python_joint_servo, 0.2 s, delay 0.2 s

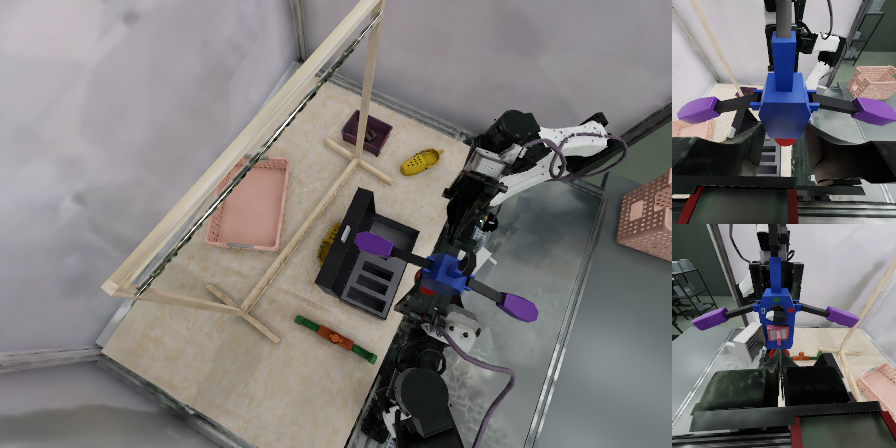R joints 42 48 61 -4 -51 8, 91 -38 416, -6 99 10, 100 6 -1, 0. L joints -45 49 77 -34 42 4, 82 65 418, 6 -100 -7, -100 -6 0, 62. Camera 206 209 1007, 14 -27 -95, -89 -46 0
right.servo_j([0.734, 0.832, 1.065, -0.076, -0.893, 0.134])
right.gripper.move(0.000)
left.servo_j([-0.778, 0.858, 1.347, -0.601, 0.731, 0.062])
left.gripper.move(0.062)

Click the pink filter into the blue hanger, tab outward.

right.servo_j([0.786, 0.857, 1.088, -0.097, -0.835, 0.109])
left.servo_j([-0.777, 0.855, 1.341, -0.597, 0.721, 0.063])
left.gripper.move(0.022)
